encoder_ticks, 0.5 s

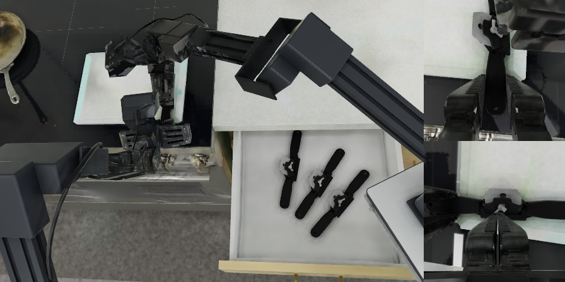R joints 30 64 -40 13 56 -48, 498 32 41, 3 26 -97, 94 -34 -6, 0. L joints -30 46 25 -12 -30 8, 444 64 27, 68 -28 -68, -38 -93 0, 23. Camera 2 3 850, 39 -2 -92, -42 -90 -16
2389,2772,1590,2201,2691,1504,0,1704,2576,2337,1910,1702,2141,23

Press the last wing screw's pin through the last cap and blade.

2386,2766,1582,2203,2698,1501,0,1704,2576,2337,1910,1702,2141,12
